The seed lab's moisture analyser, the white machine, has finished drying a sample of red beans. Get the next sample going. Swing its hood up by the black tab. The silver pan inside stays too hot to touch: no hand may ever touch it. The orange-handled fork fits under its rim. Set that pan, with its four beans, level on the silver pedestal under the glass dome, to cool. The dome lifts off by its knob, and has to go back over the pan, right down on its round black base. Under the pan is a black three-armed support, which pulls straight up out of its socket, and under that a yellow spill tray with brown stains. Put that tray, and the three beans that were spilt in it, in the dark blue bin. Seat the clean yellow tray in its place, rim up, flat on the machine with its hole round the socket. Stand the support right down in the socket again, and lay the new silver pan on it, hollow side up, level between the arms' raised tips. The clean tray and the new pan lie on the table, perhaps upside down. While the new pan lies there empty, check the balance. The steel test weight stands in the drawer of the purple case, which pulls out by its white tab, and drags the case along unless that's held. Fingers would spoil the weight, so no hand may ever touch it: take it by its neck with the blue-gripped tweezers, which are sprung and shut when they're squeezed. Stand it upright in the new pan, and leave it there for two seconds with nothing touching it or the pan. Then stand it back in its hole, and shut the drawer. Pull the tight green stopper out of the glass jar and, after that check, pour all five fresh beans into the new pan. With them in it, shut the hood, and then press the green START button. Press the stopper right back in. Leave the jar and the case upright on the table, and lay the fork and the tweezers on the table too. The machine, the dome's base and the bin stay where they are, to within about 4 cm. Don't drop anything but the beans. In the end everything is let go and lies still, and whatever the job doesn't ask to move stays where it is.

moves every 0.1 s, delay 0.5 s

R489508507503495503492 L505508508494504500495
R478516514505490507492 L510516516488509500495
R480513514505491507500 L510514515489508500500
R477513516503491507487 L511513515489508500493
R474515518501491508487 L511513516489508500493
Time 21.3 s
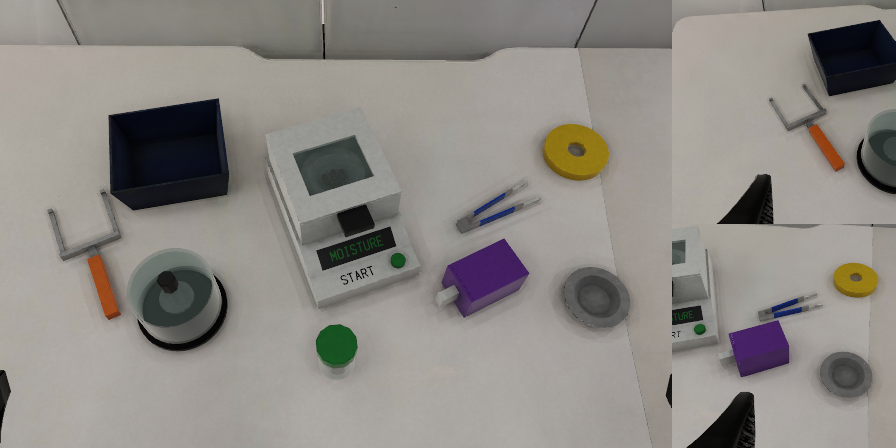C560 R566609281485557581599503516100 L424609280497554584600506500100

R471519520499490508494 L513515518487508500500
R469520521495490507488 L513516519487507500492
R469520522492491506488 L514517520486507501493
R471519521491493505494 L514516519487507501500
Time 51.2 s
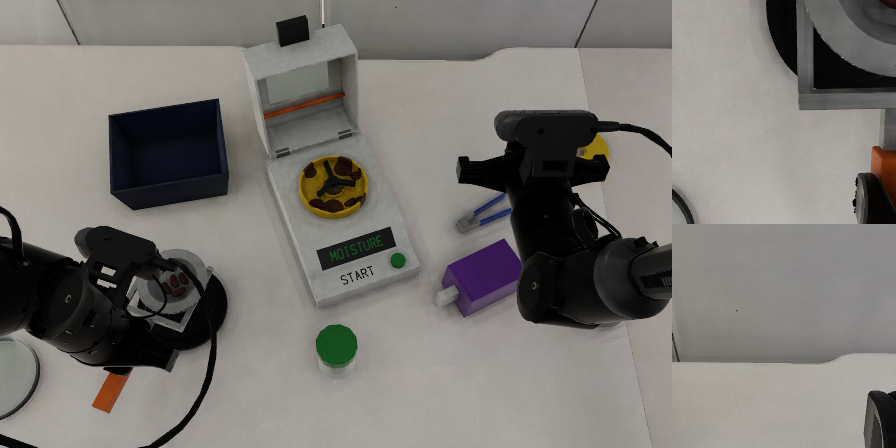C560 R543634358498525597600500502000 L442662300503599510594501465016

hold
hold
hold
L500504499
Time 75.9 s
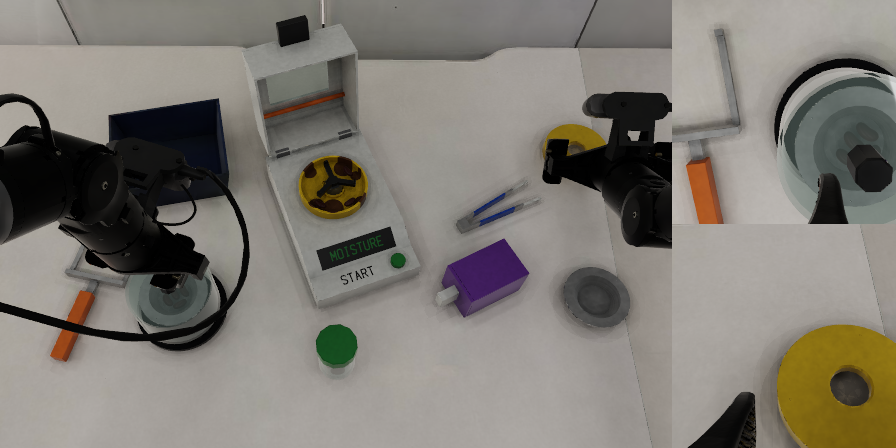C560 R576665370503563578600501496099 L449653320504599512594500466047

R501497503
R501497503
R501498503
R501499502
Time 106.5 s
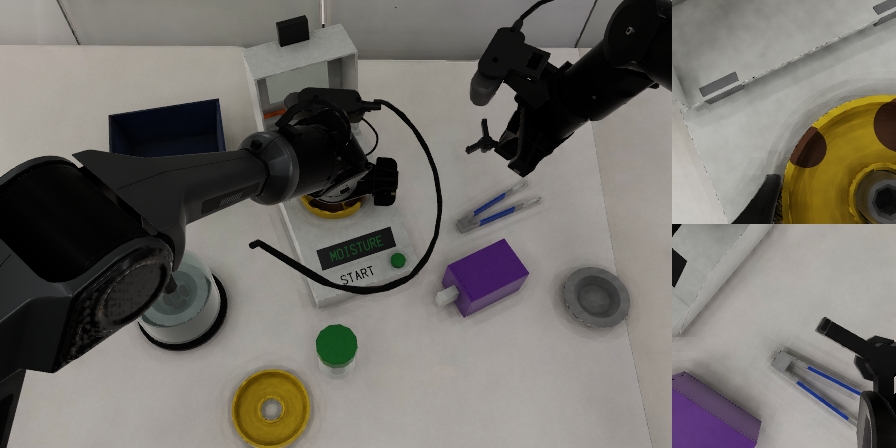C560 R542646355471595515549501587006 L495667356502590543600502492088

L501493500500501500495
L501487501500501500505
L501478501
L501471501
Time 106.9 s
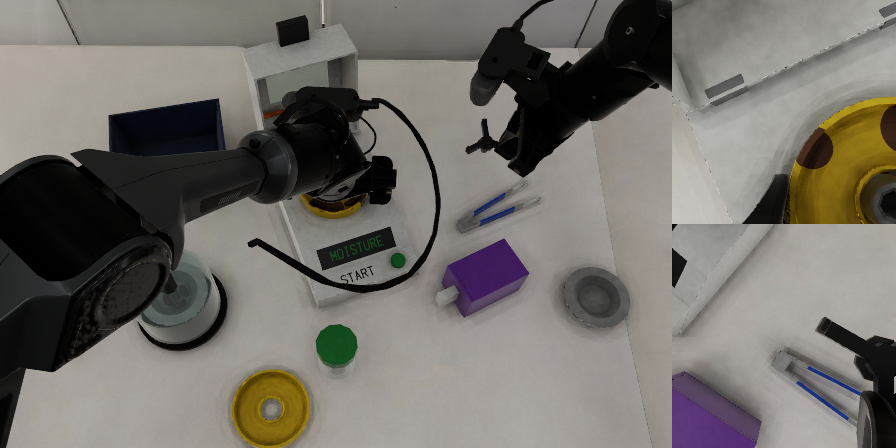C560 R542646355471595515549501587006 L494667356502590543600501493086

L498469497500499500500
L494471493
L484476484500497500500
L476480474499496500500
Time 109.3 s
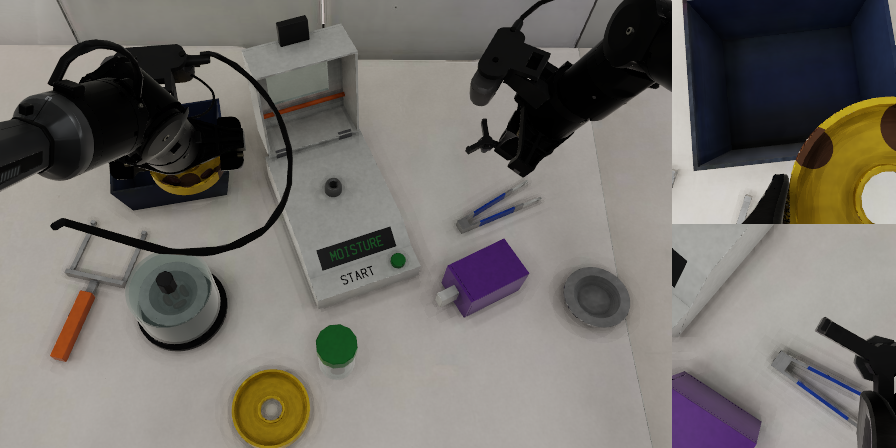C560 R542646355471595515549501587006 L449648354493590544599502512086

L493515533500497499500
L493517528499497500500
L496523518
L498528510
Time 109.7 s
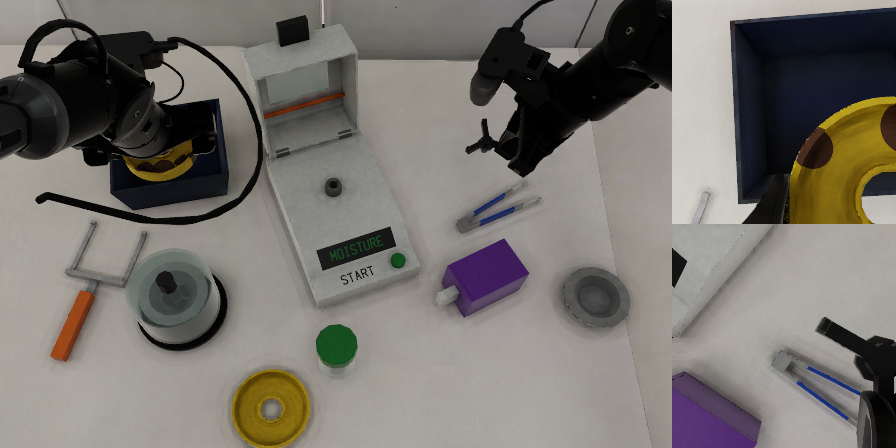C560 R542646355471595515549501587006 L443649360492590543599502515086

L499533505
L500533504
L499523502
L499521500
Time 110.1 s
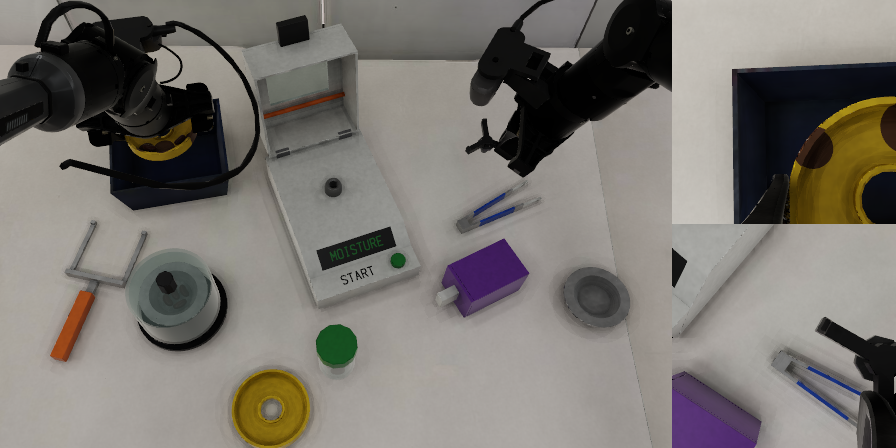C560 R542646355471595515549501587006 L441654370491590543598502517086

L499520500
L499520500
L499518498
L499513498
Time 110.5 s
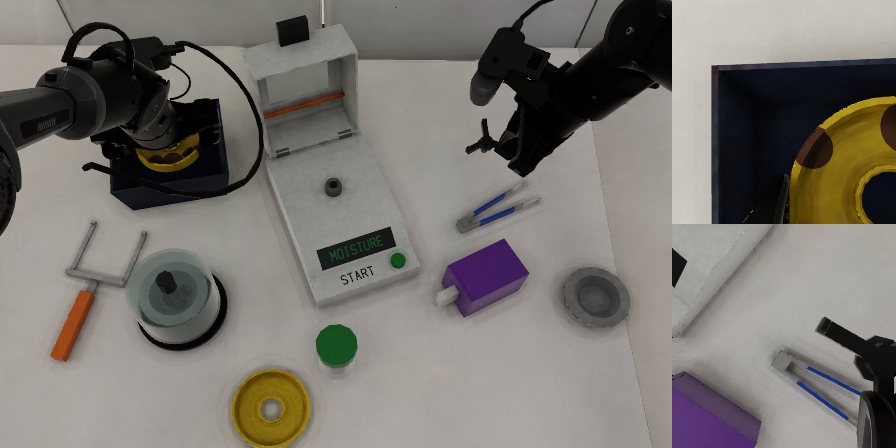C560 R542646355471595515549501587006 L441666371491590543598502518086

L499510498
L500510498
L499511498
L499512498
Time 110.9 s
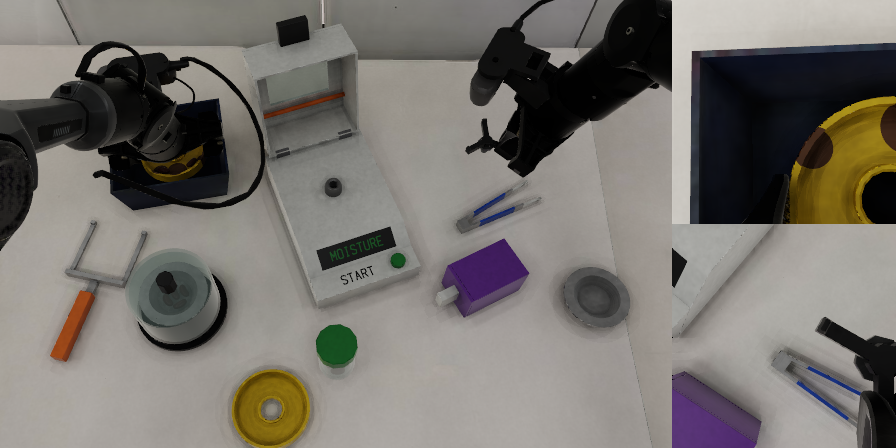C560 R542646355471595515549501587006 L441671372491590543598502518086

L500512498
L500509498
L500506498
L500504498
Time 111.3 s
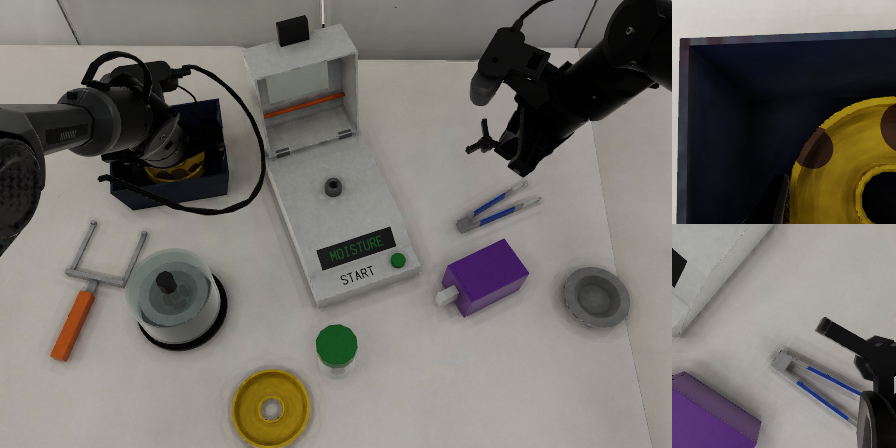C560 R542646355471595515549501587006 L441673372491590543598502518086

L500503498
L500503498
L500502498
L500501498
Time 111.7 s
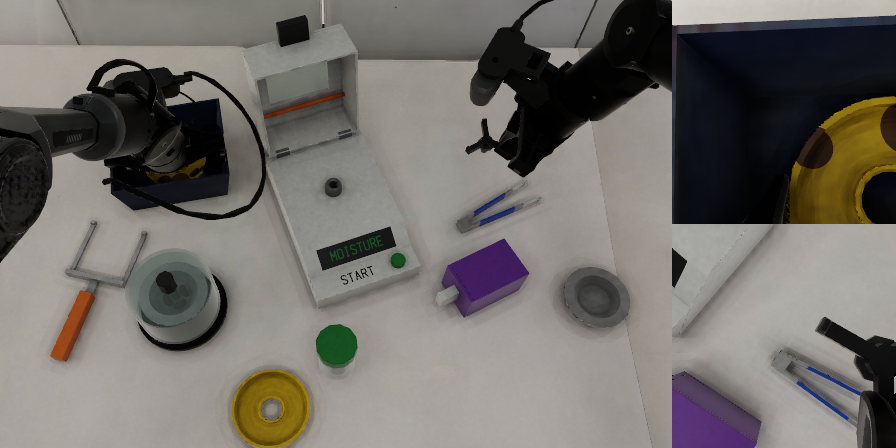C560 R542646355471595515549501587006 L441676372490590543598502518086

hold
hold
hold
hold
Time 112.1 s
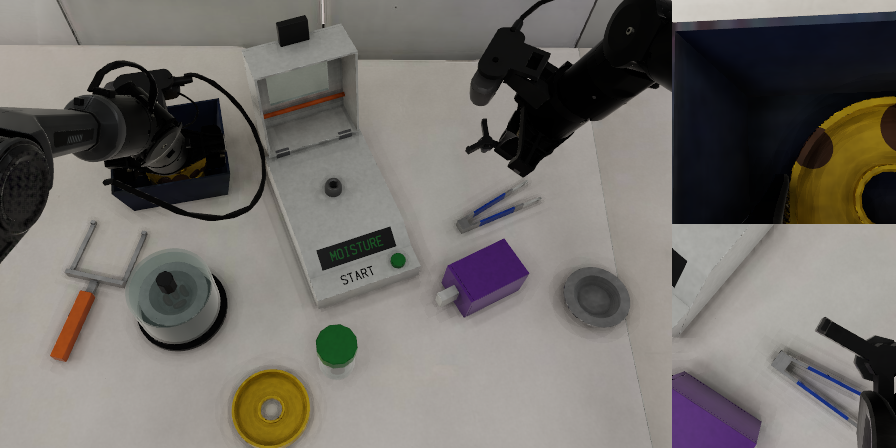C560 R542646355471595515549501587006 L441677372490590543598502518086

L500498501500499500514
L500498501500499500507
L500498501
L499498501500499500505
L499498501500499500505
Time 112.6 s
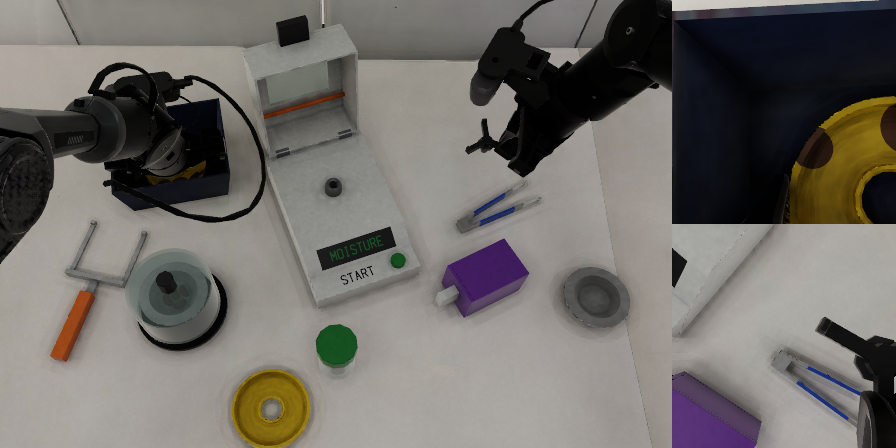C560 R542646355471595515549501587006 L441677371490590542598502518086

L500498500500500500505
L500482500503500497505
L500465500506500494505
L500453500509501492500
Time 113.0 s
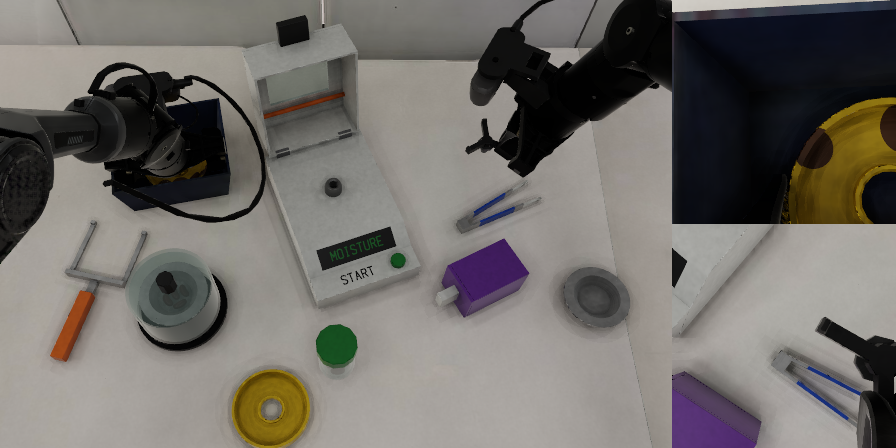C560 R542646355471595515549501587006 L441677371490590542598502518087

L500450501511502491500
L502457496510503493500
L503464491509503494500
L507468481507504495500
L509468473507505495500
L513473467506506495500
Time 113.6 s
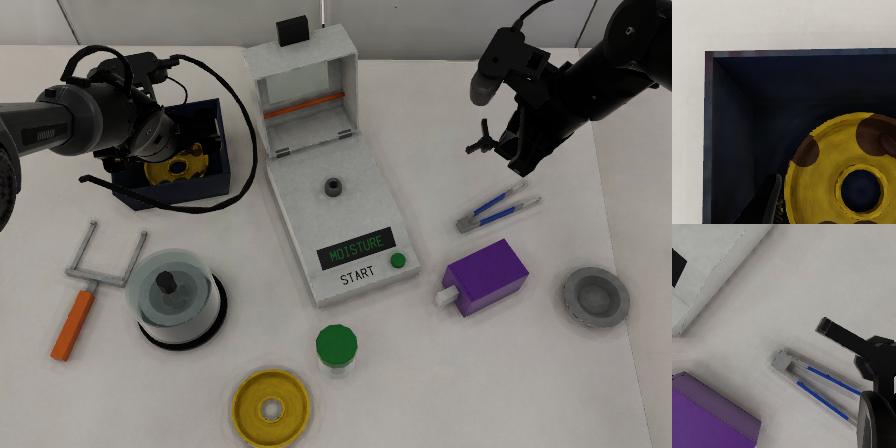C560 R542646355471595515549501587006 L441664372497587549598493519092

L515479464506507496500
L515485468505506497500
L516490467504507498500
L517493464504507498500
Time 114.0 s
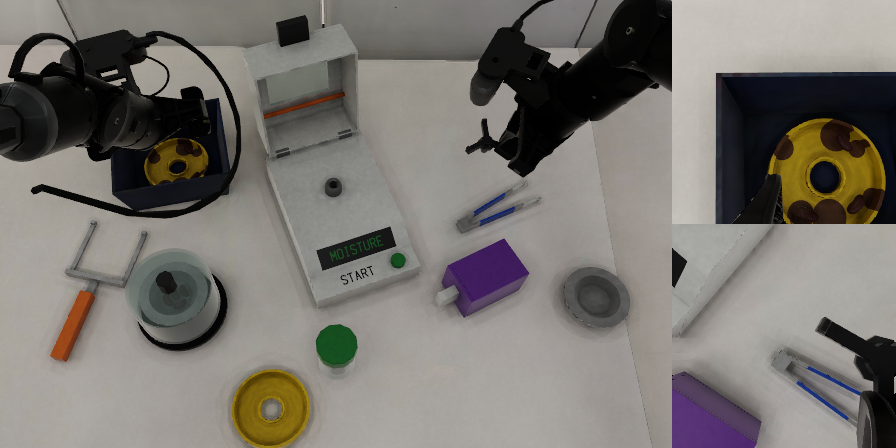C560 R542646355471595515549501587006 L442653368503583555598485516092

L518495461503508498500
L513496472503506499500
L513497473503507499500
L514498469504508499500
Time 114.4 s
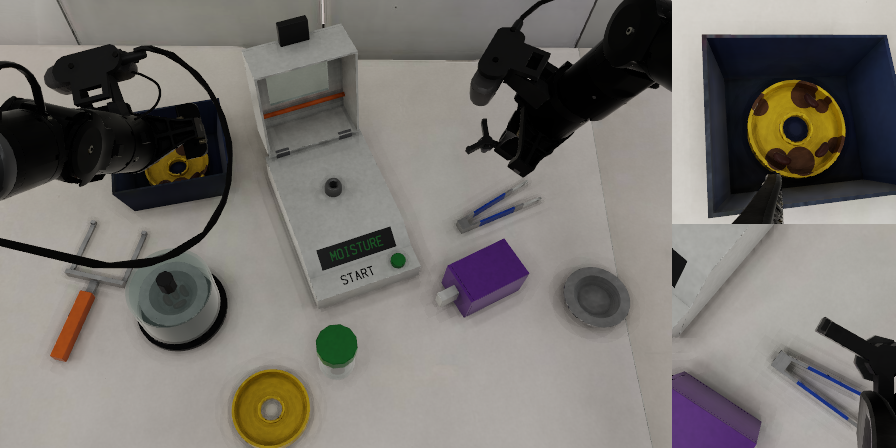C560 R542646355471595515549501587006 L446646356510580559597480511092

L517499462504509499500
L512500472503507499500
L512500472503507500505
L514500469504509500505
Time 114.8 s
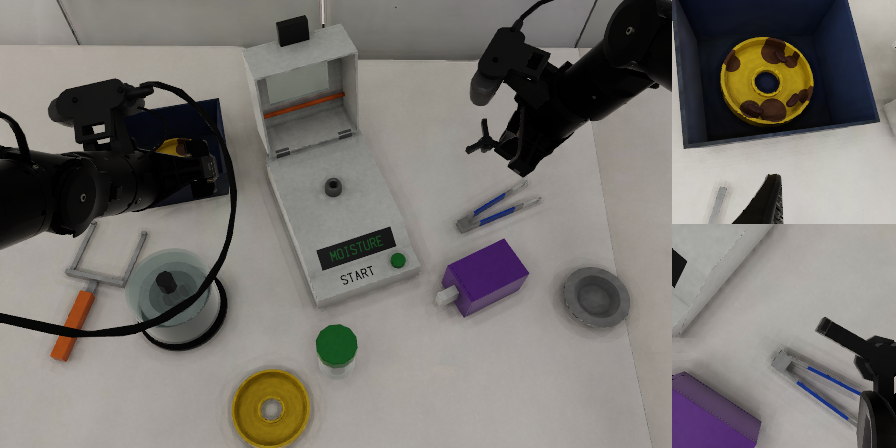C560 R542646355471595515549501587006 L451644344517579559597477503092

L516502462504511500500
L512502472503508500500
L512502472504509501500
L514502469504511501500
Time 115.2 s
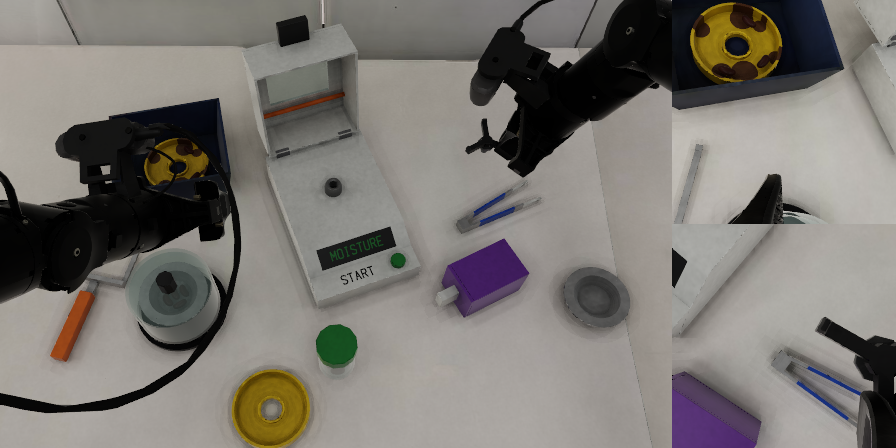C560 R542646355471595515549501587006 L456643334522578559597476496093

L516504463504513502500
L511504472503509502500
L511505472503510503500
L513507469504512503500
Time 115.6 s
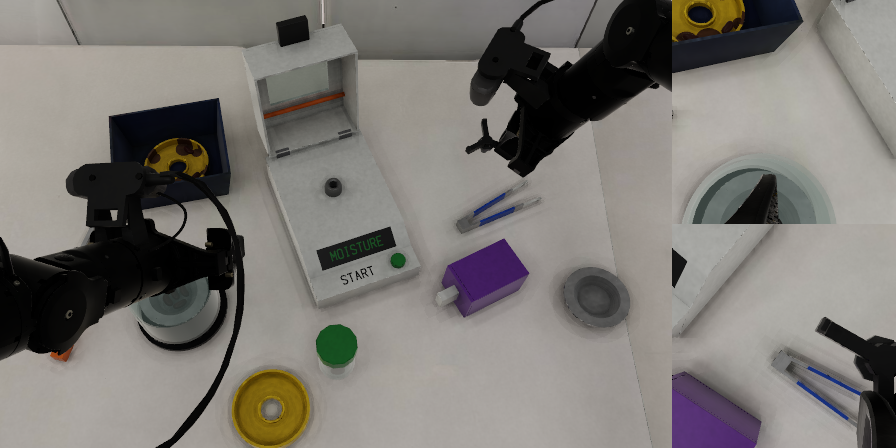C560 R542646355471595515549501587006 L461644322529576558596475485096

L514509464504514504500
L513514463502515506500
L512517465501516508500
L508516472501514508500
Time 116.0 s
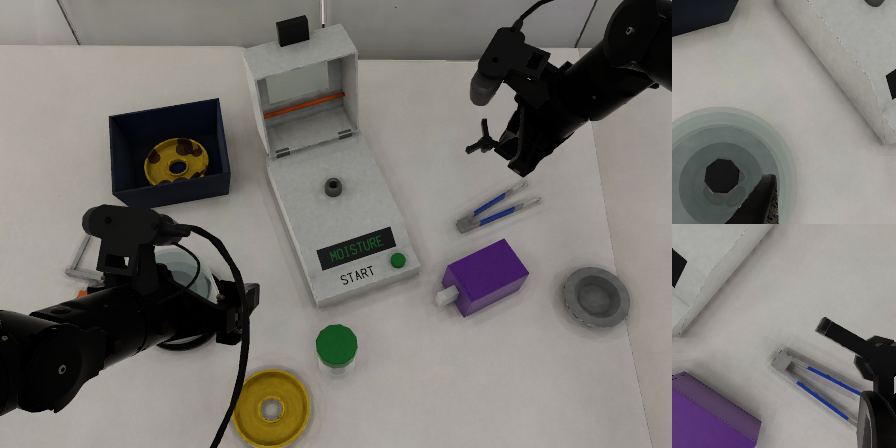C560 R542646355471595515549501587006 L466645311536575555593476472096

L506522475500513511500
L505527478499512513500
L503526482498510513500
L501523487499508512500
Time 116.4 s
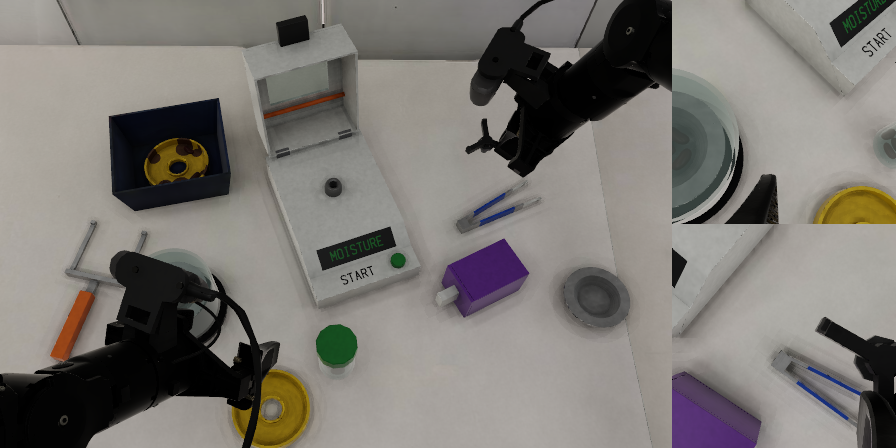C560 R542646355471595515549501587006 L471648299543575550588479457096

L501520492500506510500
L503516495501505509500
L503513497501504508500
L502510498501504506500
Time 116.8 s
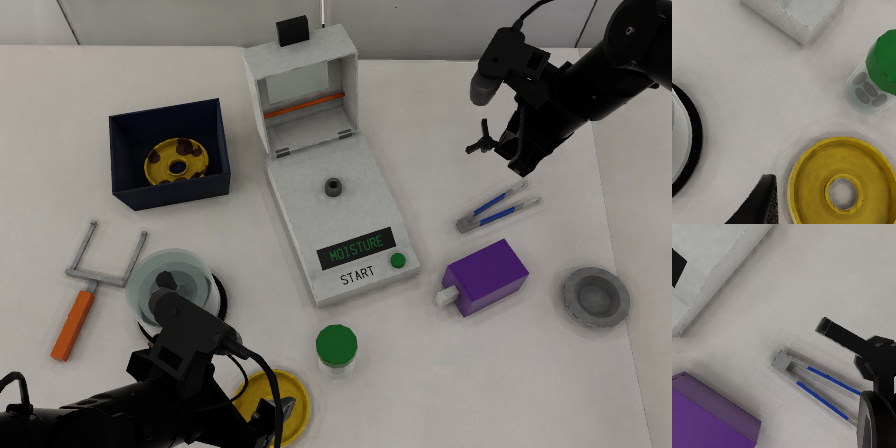C560 R542646355471595515549501587006 L474655289541581541581487443096

L500510501501503506500
L500510503501501505500
L501510504502501505500
L501509504502501505500
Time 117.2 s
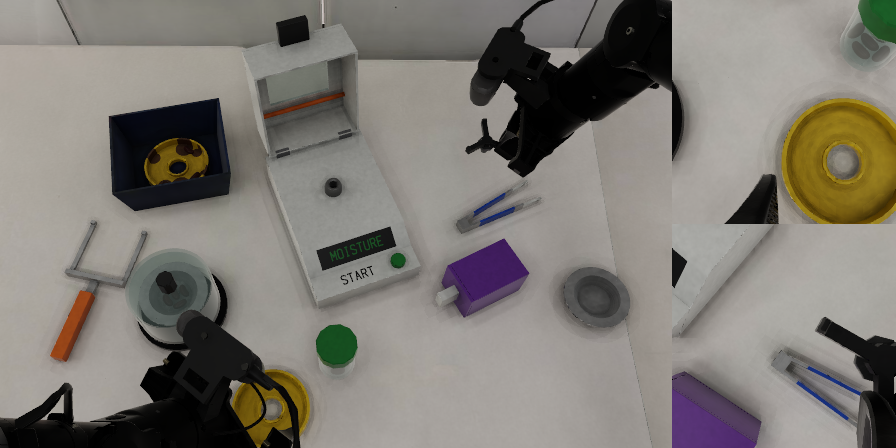C560 R542646355471595515549501587006 L475660286536585537579493439096

L500508504502501505500
L499505503502501504500
L498503502502501503500
L498502502
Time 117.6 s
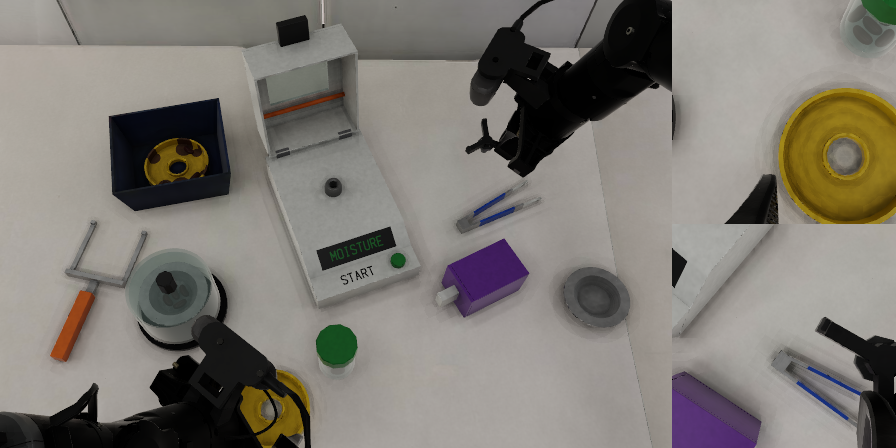C560 R542646355471595515549501587006 L476664286532588536578497438096

L498502502
L499501502
L499501502
L499501502
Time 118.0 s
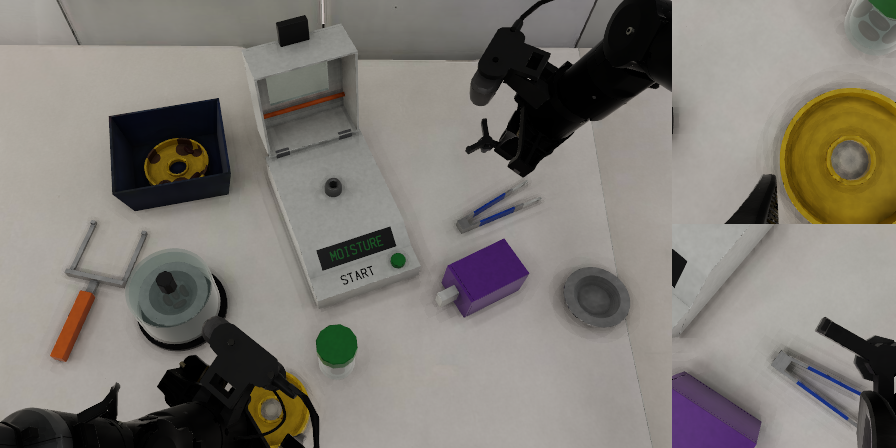C560 R542646355471595515549501587006 L476665286530588536578499438096

hold
hold
hold
hold
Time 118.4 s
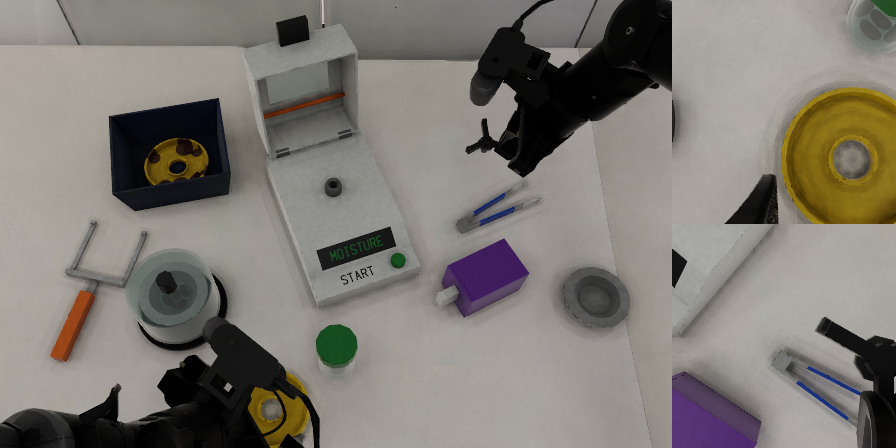C560 R542646355471595515549501587006 L476666286529588537578500437096

L502510503
L504519506
L506523508
L508522509500500497500
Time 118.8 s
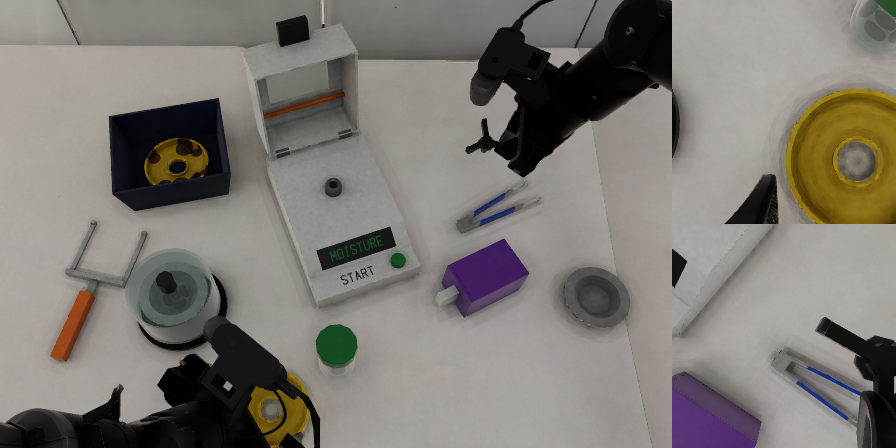C560 R542646355471595515549501587006 L476666287529588537578501437096

L508519508
L507518507
L505510505
L502504503
L501500502
